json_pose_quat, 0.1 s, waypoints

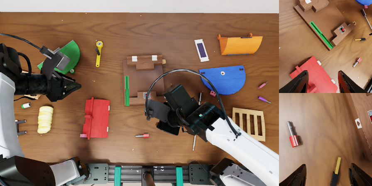R 196 -42 102, 14 40 -91, 96 -29 2, 48. L 279 243 230, 28 -65 -71, -60 -69 40, 34. Camera 63 34 786, 32 0 -95, 1 -100 0
{"right": {"position": [0.196, -0.042, 0.102], "rotation": [0.120, -0.784, -0.583, -0.179], "gripper": 0.048}, "left": {"position": [0.279, 0.243, 0.230], "rotation": [0.295, 0.887, -0.259, 0.244], "gripper": 0.034}}

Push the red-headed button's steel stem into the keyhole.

{"right": {"position": [0.162, -0.024, 0.073], "rotation": [0.139, -0.738, -0.640, -0.163], "gripper": 0.047}, "left": {"position": [0.260, 0.254, 0.245], "rotation": [0.278, 0.854, -0.300, 0.321], "gripper": 0.033}}
